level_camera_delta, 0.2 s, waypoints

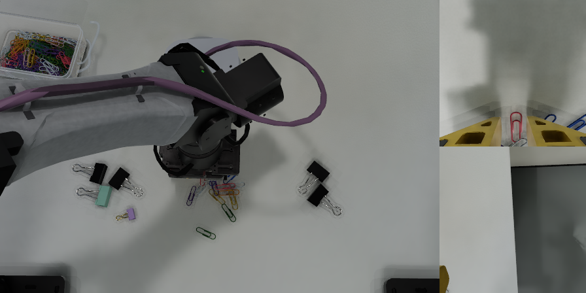R 357 381 277, 1 89 46, 100 -1 0, 94. L -35 678 191, -2 100 -1, 100 2 -4, 17. Camera 695, -1 95 31, 100 1 0

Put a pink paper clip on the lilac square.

L501505502501500499499
